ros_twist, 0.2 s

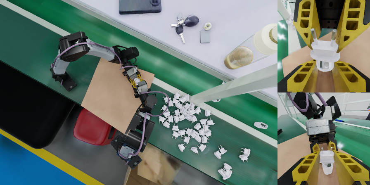R 332 -45 80, 33 93 -19, 94 -33 0, 31. L 337 -26 31, -14 -88 -46, -99 17 -2, 28. Camera 198 -199 967, 11 11 -99, 75 -67 0

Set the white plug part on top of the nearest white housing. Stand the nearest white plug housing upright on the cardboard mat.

right_twist: {linear: {x: -0.003, y: 0.000, z: 0.000}, angular: {x: 0.00, y: 0.00, z: 0.00}}
right_gripper: {position: 0.025}
left_twist: {linear: {x: 0.000, y: 0.000, z: 0.000}, angular: {x: 0.00, y: 0.00, z: 0.00}}
left_gripper: {position: 0.022}
